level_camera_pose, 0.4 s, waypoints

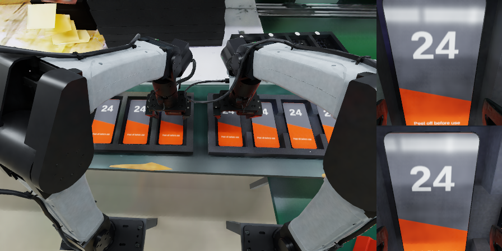R 135 504 280, 1 100 2, 100 -1 -2, 89. L -62 507 281, -1 100 0, 100 1 -3, 82. Camera 561, -1 90 43, 100 1 0
R534626320501600502600499498089 L484627320499600500600501497082

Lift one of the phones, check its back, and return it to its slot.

R533627318501600500600499497088 L484628319499600498600501498083
